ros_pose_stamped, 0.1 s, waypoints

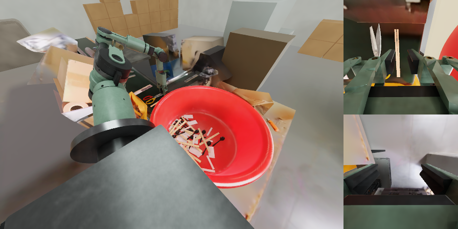R 395 -457 324, -1 0 -100, 2 -100 0, 75. L 496 736 152, 0 -1 -100, 11 -99 1, 25. Base. Head 51 49. Camera 82 48 761, 39 53 -75, 79 -61 -2
right_pose: {position: {x: 0.3952, y: -0.4569, z: 0.3236}, orientation: {x: -1.000, y: -0.009, z: 0.006, w: 0.002}}
right_gripper: {position: 0.0754}
left_pose: {position: {x: 0.4961, y: 0.7357, z: 0.1523}, orientation: {x: 0.998, y: 0.058, z: 0.000, w: 0.004}}
left_gripper: {position: 0.0253}
base: {forward: 0.0000, left: 0.0000, turn_left: 0.000}
head: {pan: 0.899, tilt: 0.850}

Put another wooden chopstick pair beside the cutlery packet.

right_pose: {position: {x: 0.3951, y: -0.4565, z: 0.3235}, orientation: {x: -1.000, y: -0.010, z: 0.007, w: 0.002}}
left_pose: {position: {x: 0.4962, y: 0.7080, z: 0.2300}, orientation: {x: 0.998, y: 0.056, z: 0.008, w: 0.002}}
left_gripper: {position: 0.0263}
base: {forward: -0.0002, left: 0.0001, turn_left: 0.000}
head: {pan: 0.896, tilt: 0.850}
